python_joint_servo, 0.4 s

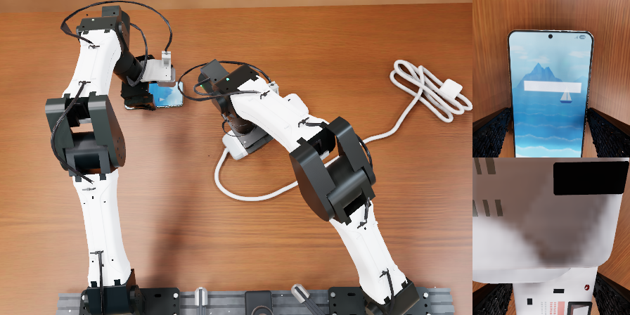R joints 38 139 112 -65 10 95, 381 0 21, 8 -16 -98, -85 -53 2, 69. L joints 3 150 131 -73 15 92, 495 242 17, -1 -26 -97, -100 -3 2, 71. Camera 20 20 873, 33 2 -94, -1 -100 -2
right.servo_j([0.655, 2.422, 1.952, -1.142, 0.173, 1.657])
right.gripper.move(0.069)
left.servo_j([0.055, 2.625, 2.286, -1.266, 0.268, 1.611])
left.gripper.move(0.071)

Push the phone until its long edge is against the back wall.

right.servo_j([0.655, 2.431, 1.966, -1.149, 0.179, 1.664])
right.gripper.move(0.088)
left.gripper.move(0.088)
